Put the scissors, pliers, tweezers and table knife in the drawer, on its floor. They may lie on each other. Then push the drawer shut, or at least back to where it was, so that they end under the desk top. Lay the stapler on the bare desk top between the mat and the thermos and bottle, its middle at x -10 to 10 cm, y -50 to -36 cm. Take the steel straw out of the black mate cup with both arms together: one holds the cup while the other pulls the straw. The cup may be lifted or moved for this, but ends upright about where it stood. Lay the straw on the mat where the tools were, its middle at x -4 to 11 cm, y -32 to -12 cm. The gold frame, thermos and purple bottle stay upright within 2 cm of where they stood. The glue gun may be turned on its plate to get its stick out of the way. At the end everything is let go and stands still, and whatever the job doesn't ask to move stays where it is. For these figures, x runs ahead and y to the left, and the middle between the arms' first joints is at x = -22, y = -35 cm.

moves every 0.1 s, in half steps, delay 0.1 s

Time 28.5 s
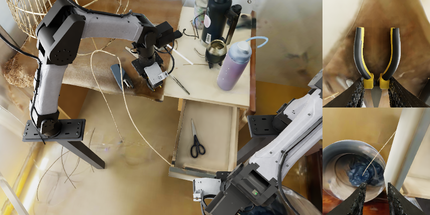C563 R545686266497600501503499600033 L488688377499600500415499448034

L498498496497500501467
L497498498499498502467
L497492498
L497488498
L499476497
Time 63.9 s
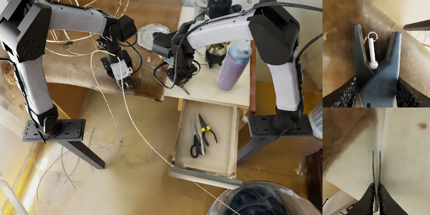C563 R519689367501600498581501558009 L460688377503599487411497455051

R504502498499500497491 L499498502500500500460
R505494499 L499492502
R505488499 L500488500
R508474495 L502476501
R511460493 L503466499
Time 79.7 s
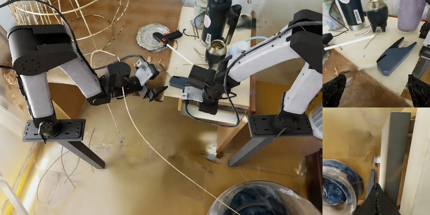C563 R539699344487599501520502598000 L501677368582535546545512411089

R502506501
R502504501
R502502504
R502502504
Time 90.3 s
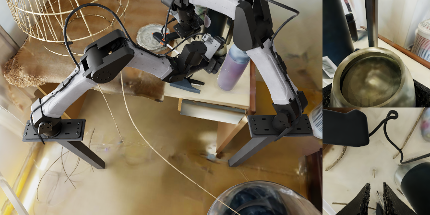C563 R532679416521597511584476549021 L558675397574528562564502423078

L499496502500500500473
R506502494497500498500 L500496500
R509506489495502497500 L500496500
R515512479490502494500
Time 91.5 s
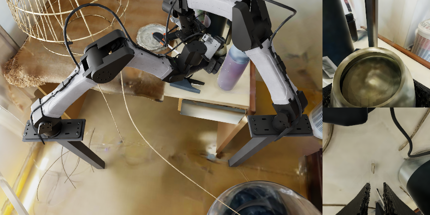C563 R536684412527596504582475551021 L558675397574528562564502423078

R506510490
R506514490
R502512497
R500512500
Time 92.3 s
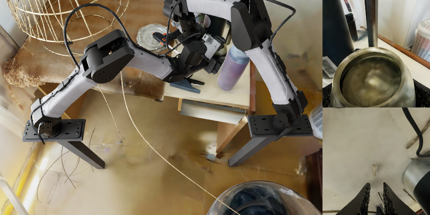C563 R537688411529596503582474551021 L558675397574528561564502423078

R502506501
R502506501
R502506501
R502506501
R502506501
R502506501
R502506501
R502506501
R502506501
R502506501
R502506501
R501506503500500504500
R501506503501496505500
R500506507500490507500
R498508511500486507500
R499508513500482507500
R498508515502478508500
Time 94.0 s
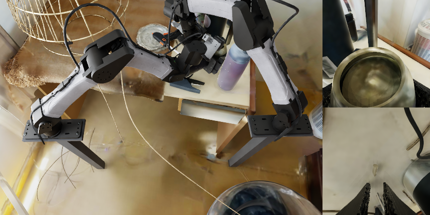C563 R537688411527596505579475556021 L558675397574529561564502423078

R499508513502484508500
R499508513502490508500
R499508513501496505478
R500508512501500505478
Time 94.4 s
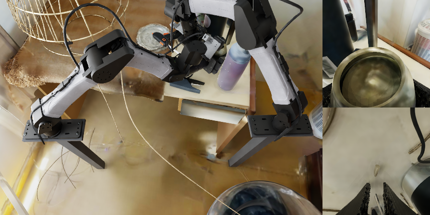C563 R537688411525597507575476562007 L558675397574529561563502423078

R501504510501502505493
R497504505499502506494
R496504502499502506494
R496504502500502504494
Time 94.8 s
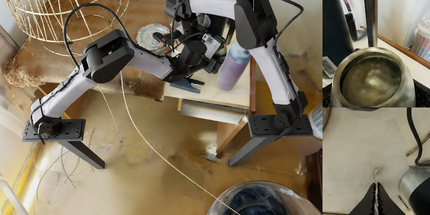C563 R538688412525596508575475562006 L558675397574529561563502423078

R494502506501502505494
R492500509503502507494
R490500513505502508494
R485498517505502510494
R485498517505502510494
R485498517505502510494
R485498517505502510494
R486498515505502510494
R486498515505502510494
R486498515505502510494
R486498515505502508494
R486498515505502508494
R486498515505502510494
R486498515505502510494
R486498515505502508494
R486498515505502508494
R486498515505502508494
R485496517506500509494 L500494500
R483492516508500510494 L501488498
R483490516508500510494 L501482498
R483488516510502511494 L500476500
R483486516510500511494 L499468502
R482484517510500511494 L501462503
R481482516512500512494 L501456503
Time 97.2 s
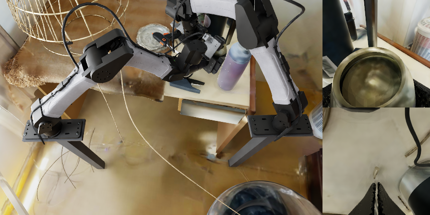C563 R538688412525597509575475562006 L558675397574531560563502422078

R480480518512500512494 L502450504503498495490
R479476520513500513494 L502442504504498493490
R478472522513500513494 L503434507505496491490
R476468525515500514494 L505428508506496490490
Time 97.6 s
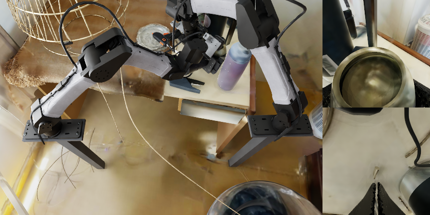C563 R537688413523597510575476561006 L557675396573534559563503422078

R473464526515500514495 L506420509507496488490
R472460527517500515495 L508412510507496485490
R469456528518500516495 L508404510508496484490
R468450530520500517495 L510398511509496482490
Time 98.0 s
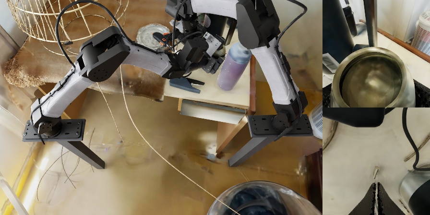C563 R536688414521597512576477561006 L556675396571538559562504422078

R468446530520500517495 L513390513511496478490
R469440528520500517495 L515382514512496477490
R471436525520500517495 L518374513513496475490
R474430519518500516495 L520372514512496472490
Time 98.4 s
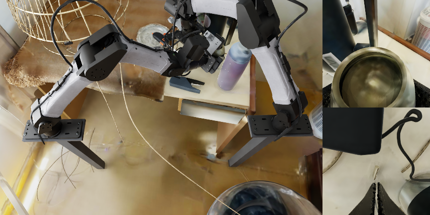C563 R532688418515597518577477559006 L555674395570541558562505422078

R475426518518500516495 L521368515513496471490
R478430513516500512495 L523372516513496471490
R483436509513500510495 L521380515513496471490
R486442503509500508495 L520390517513496471490
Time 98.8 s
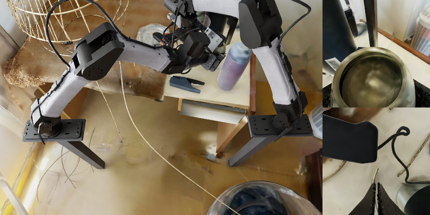C563 R531685420512597521578477558006 L555671395570541558562505422078

R489444503508500507495 L520392517513496471490
R489444503508500507495 L521392515513496471490
R489444503508500507495 L521392515513496471490
R489448503508500507495 L520396514512496472490
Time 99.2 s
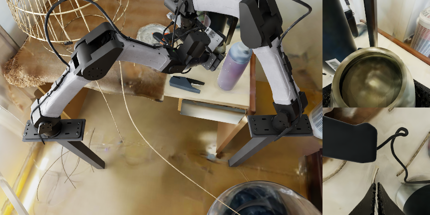C563 R531684420512597522578477558006 L556670396570541558562504422078

R487458502508502507495 L518406513511496474490
R487476499504502505495 L514426511511496478490
R487496494 L511448509509498482490
R487510490 L510462506508500484490
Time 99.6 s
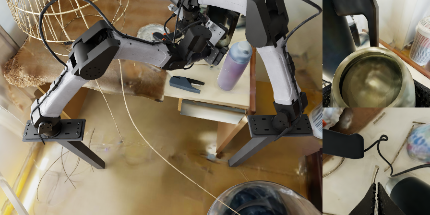C563 R532676422511595528578475557006 L557662397571536561564504423078

R487514487 L510466503507500485490
R487514490 L511468502507500485490
R487514490 L510470503506500487490
R486512492 L509474505504502489490
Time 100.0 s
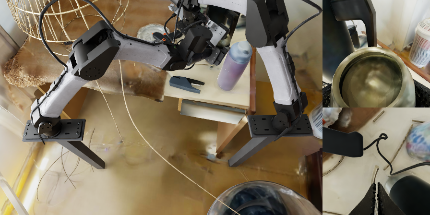C563 R532677422512596527578475557006 L558661396572534561564503423078

R486514492 L506478506503502490490
R486512492 L506478506503502490490
R486512492 L506478506503502490490
R486512492 L506480506503502490490
R486514492 L506480506503502490490
R486512492 L506480506503502490490
R486514492 L506480506503502490490
R486514492 L506480506503502490490
R487514490 L504480505503502490490
R487514490 L504482505502502492490
R489514491 L504482505502502492490
R487514490 L504482505502502492490
R487514490 L504482505502500492490
R487514490 L504482505504500493490
R489514491 L504482505504500493490
R489514491 L504482505504500493490
R487514490 L504482505504500493490
R487514490 L504482505504500493490
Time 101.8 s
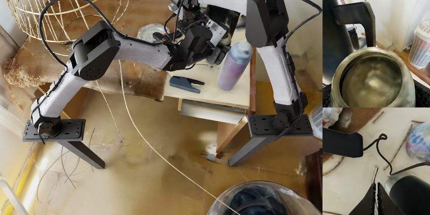C563 R532676422511596527578475557006 L558660396572533561564503423078

R486514492 L504482505504500493490
R482512499497500505495 L504484505504500493490
R476508504500500507495 L504484505504500493490
R470506510502500508495 L504484505504500493490
R466506514504500509495 L503486502503500495490
R462508517504500512495 L504492498
R470510522506498506495 L499512495
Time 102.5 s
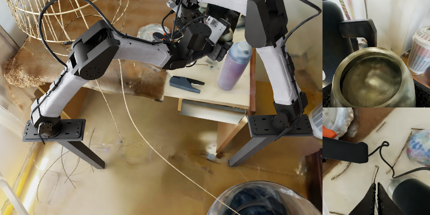C563 R525674421504596528581481556006 L560651398575521562564499423078

R486506538508496502495 L493554489494500517490
R493502550511496502495 L492582486490502524490
R491498550511494504495 L492588486489502526490
R484494549510494506495 L493586489490500524490
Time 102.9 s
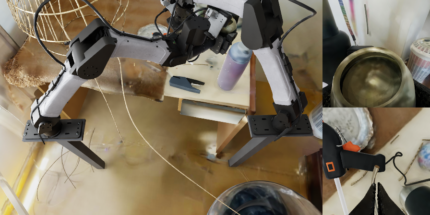C563 R519672423497595530582486555006 L560647399576518562564498423078

R477490547511492509495 L492582490490500524490
R471488543512492512495 L492576493492500521490
R467486536511490513495 L493572496492500516490
R458482531513488517495 L495566497496500511490
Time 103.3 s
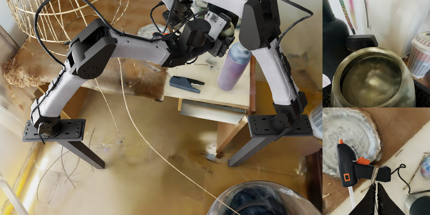C563 R512668426486594531582493556006 L558653398574525562564500423078

R472492530513490510495 L498568499496500507490
R490502529511492502495 L503574499
R506506532511494497495 L504576500
R513506536510496495495 L504572500
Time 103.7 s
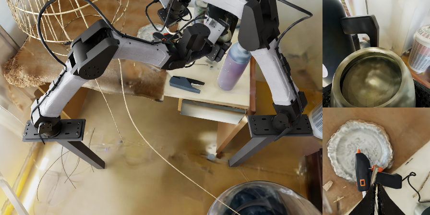C563 R507666425478593531581499558006 L557661397573530561564502423078

R515508537511496493495 L504560500
R518508536511496493495 L506544501502500492490
R516508531511496493495 L508534502503500490490
R515510525510496492495 L508528502503500490490
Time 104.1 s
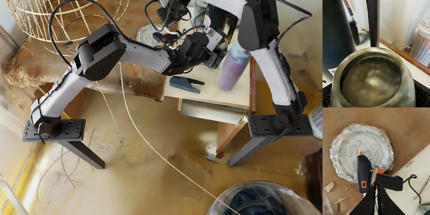C563 R506666426477592533580499560006 L557669397573532561564502423078

R518510520507500492495 L508522502502500492490
R518512516502502492495 L506522501502500492490
R515510509501502494495 L506524501501500494490
R510506503 L506524501501500494490
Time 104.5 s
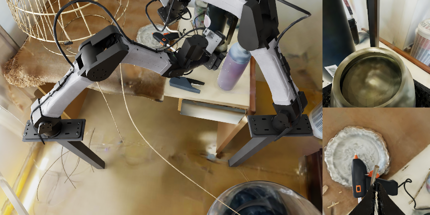C563 R507667429479591535579495560006 L557670397573530561564502423078

R504498498 L504530500
R500498496 L503532502
R500498496 L503530502
R500498496 L503524502
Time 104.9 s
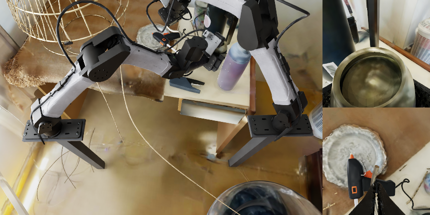C563 R508667429480591536579494560006 L557672397573531561564502423078

R500498496 L504520500
R500498496 L504516500501500494514
R500498496 L503514502501500494512
R500498496 L503516502501500494510
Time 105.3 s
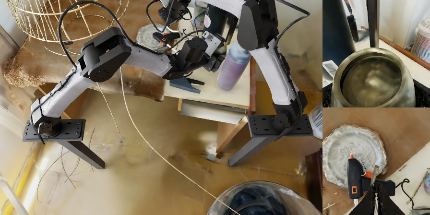C563 R508667429480591536579494560006 L558671398574527562564501423089

R500498496 L500532500
R500496496 L497542498498500508500
R499496497 L497538498497500510500
R498494499 L497526498498500508500
